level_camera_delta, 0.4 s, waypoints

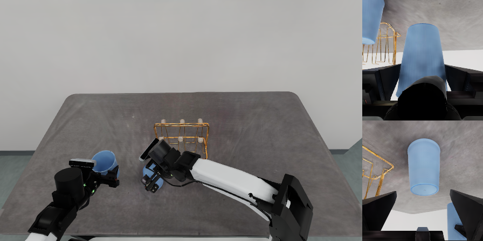R -105 656 319, -46 82 34, -60 -1 -80, 87. L -279 616 320, 16 50 85, -98 1 18, 74. Camera 788, -2 76 65, 100 2 0

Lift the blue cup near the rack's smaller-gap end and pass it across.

R472551518500501500501 L500500500500500500459
